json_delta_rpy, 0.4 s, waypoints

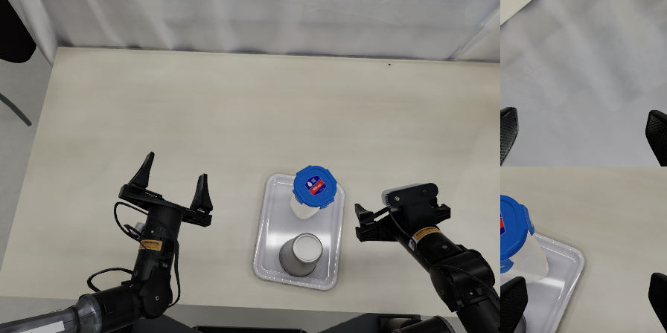R 238 -231 213, 65 18 -74, 27 -96 1, 91. L 273 156 266, 99 -11 -13, 16 82 55, 98. Camera 52 18 912, 34 1 -94, 3 -100 0

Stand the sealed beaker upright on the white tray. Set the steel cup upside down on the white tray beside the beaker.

{"right": {"position": {"x": 0.6, "y": 0.7, "z": 3.4}, "rotation": {"roll": 0.8, "pitch": -0.7, "yaw": -0.1}, "grip": 0.93}, "left": {"position": {"x": -0.6, "y": -0.2, "z": 0.0}, "grip": 1.00}}
